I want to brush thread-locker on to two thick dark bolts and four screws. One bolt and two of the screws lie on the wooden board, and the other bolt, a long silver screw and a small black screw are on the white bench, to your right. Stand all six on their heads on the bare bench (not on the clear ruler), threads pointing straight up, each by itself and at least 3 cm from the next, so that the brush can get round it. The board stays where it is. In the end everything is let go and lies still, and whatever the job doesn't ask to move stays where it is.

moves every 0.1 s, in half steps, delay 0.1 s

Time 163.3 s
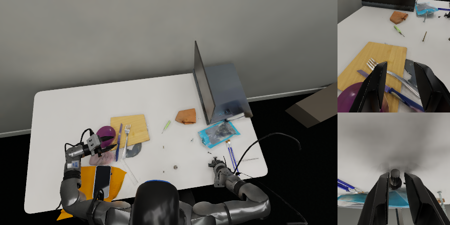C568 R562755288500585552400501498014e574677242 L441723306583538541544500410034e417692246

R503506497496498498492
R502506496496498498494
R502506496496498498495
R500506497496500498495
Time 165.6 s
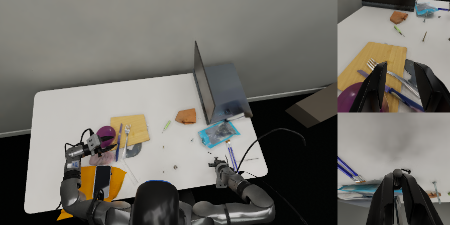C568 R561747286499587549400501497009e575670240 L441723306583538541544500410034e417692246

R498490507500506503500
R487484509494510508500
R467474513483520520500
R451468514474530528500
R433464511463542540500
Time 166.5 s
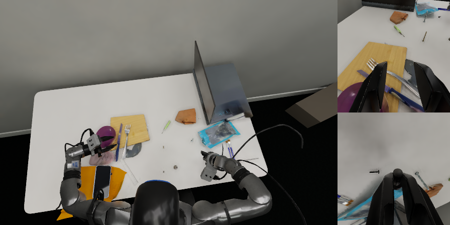C568 R542739289477595521414471541009e573671247 L441723306583538541544500410034e417692246

R429474520458556555500
R433480521458556555500
R436484524461558556500
R443490523461558556500
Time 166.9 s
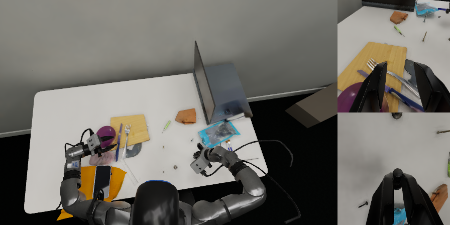C568 R530737290452587506444464575009e571676252 L441723306583538541544500410034e417692246

R448496522461558556500e494546505
R452500524461556556500e493554501
R453498531464556556500
R460500536468556555500
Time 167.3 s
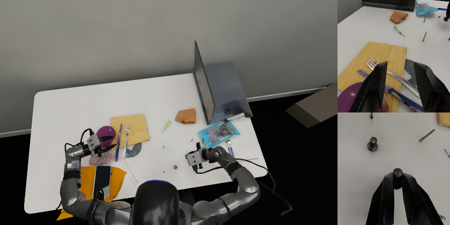C568 R522740290431572504479474594009e570684253 L441723306583538541544500410034e417692246

R464508532468556555500
R474512528473548548500
R478512527479540540500
R490512525488528526500
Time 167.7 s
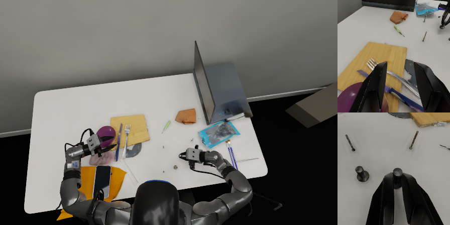C568 R515745292415551514514496599009e567694252 L441723306583538541544500410034e417692246

R494512521496518517500
R500510518502510509500
R500508516504506504500
R502506514505504503500
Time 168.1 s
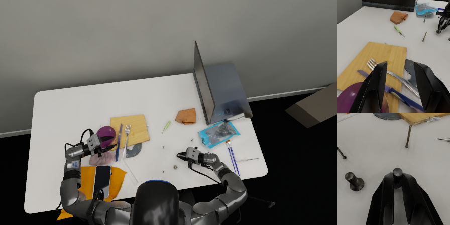C568 R514749294413544520524503597009e564699251 L441723306583538541544500410034e417692246

R501504513
R502502511
R501502510
R501502510
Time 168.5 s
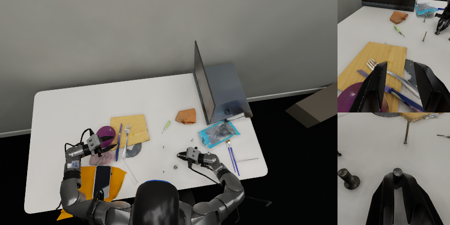C568 R514751294413543522525502597009e563701251 L441723306583538541544500410034e417692246

R502504509
R502504506
R502504506
R501504504
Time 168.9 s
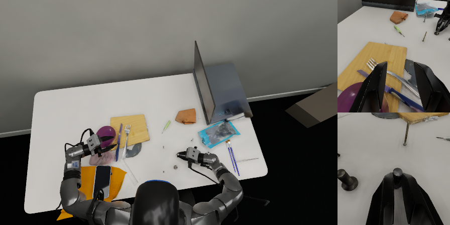C568 R513751295412542522524501597009e562702252 L441723306583538541544500410034e417692246

R503504503
R503504503
R503504503
R503504503
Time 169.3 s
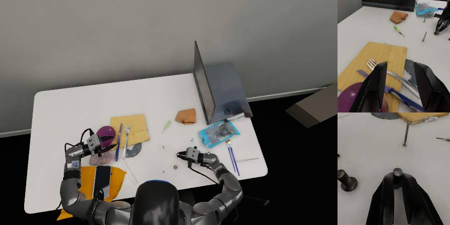C568 R513751295412541522524501597009e562702252 L441723306583538541544500410034e417692246

R503504503
R503504503
R503504503
R504502502
hold
